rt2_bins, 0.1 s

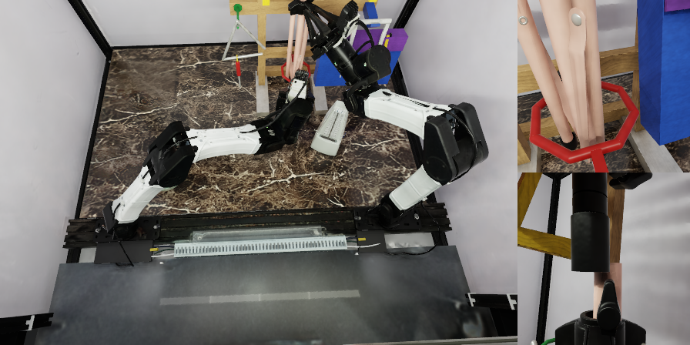R 404 -147 411, 62 62 48, 68 -73 6, 17. L 365 -140 183, 94 -27 -18, -29 -96 -3, 51. Camera -189 -3 878, 38 -1 -92, -4 -100 -1

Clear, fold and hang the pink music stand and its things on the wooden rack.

0 128 128 128 128 128 128 255 128 128 128 128 128 128 228
